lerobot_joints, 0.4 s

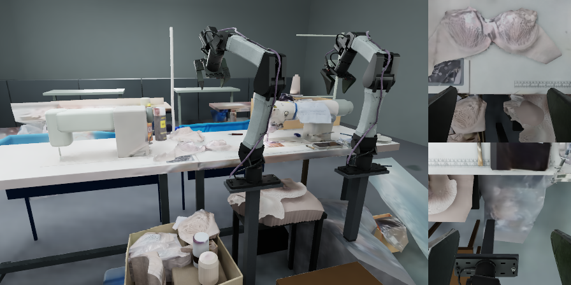R joints -11 85 111 -87 -5 -11, 275 -294 318, 49 0 -87, 2 -100 1, 87. L joints 26 75 97 -61 24 12, 310 333 353, 82 -6 -58, -1 -100 9, 85. Camera -827 626 438, 92 -25 -29, -26 -97 0
{"right_j1.pos": -10.8, "right_j2.pos": 85.2, "right_j3.pos": 111.1, "right_j4.pos": -87.2, "right_j5.pos": -5.0, "right_j6.pos": -10.9, "right_grip.pos": 100, "left_j1.pos": 26.1, "left_j2.pos": 74.8, "left_j3.pos": 96.9, "left_j4.pos": -61.2, "left_j5.pos": 24.2, "left_j6.pos": 12.5, "left_grip.pos": 98}

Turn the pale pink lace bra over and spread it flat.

{"right_j1.pos": -10.8, "right_j2.pos": 85.2, "right_j3.pos": 111.1, "right_j4.pos": -87.2, "right_j5.pos": -5.0, "right_j6.pos": -10.9, "right_grip.pos": 100, "left_j1.pos": 15.3, "left_j2.pos": 66.9, "left_j3.pos": 77.7, "left_j4.pos": -40.8, "left_j5.pos": 11.9, "left_j6.pos": 3.8, "left_grip.pos": 92}
